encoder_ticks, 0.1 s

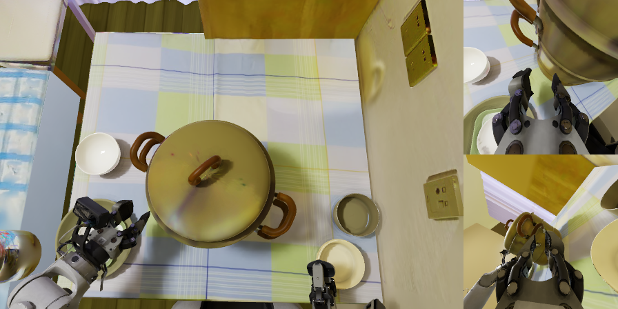R joints -130 -82 81 -99 -46 -43 -39, 246 -179 147, 96 13 24, 27 -44 -86, 17. L joints 109 -85 -108 -118 61 -42 -39, 362 233 148, 74 -50 -45, -48 -86 18, 38. Camera 303 -4 853, 27 3 -96, 0 -100 -3
566,1118,2966,921,1529,1556,1610,17,3288,1076,815,704,2739,1572,1601,38

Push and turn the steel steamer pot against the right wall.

611,1132,2935,927,1597,1595,1696,13,3319,1061,835,700,2779,1569,1638,28
